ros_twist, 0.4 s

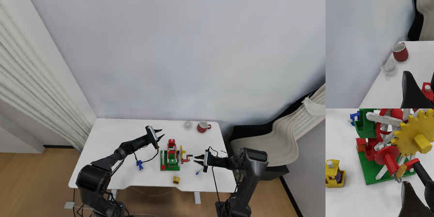R 299 -186 155, 29 81 -50, 96 -27 12, 19. L 381 56 361, 56 -79 -23, -81 -47 -35, 24. Camera -63 62 1103, 66 -1 -75, 1 -100 2

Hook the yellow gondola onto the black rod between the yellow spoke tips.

right_twist: {linear: {x: 0.017, y: -0.005, z: 0.000}, angular: {x: -0.14, y: -0.27, z: 0.16}}
right_gripper: {position: 0.019}
left_twist: {linear: {x: -0.062, y: -0.083, z: -0.058}, angular: {x: -0.05, y: 0.28, z: 0.02}}
left_gripper: {position: 0.025}
